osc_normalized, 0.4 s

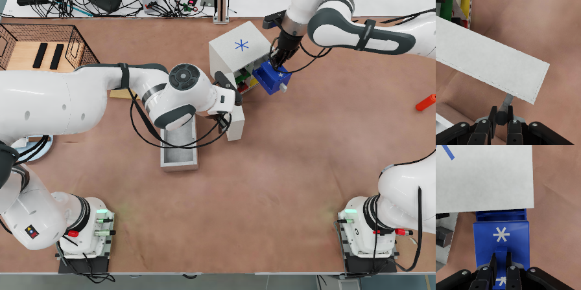R 534 -200 213, -10 11 -99, 51 -85 -15, 15. L 319 21 207, 16 -25 -96, -82 -57 1, 18. Camera -90 27 1044, 34 0 -94, 0 -100 0

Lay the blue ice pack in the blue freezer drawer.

[-0.004, -0.001, -0.065, 0.012, 0.004, 0.000, 1.00, -0.011, -0.006, -0.006, 0.000, 0.007, -0.001, 1.00]
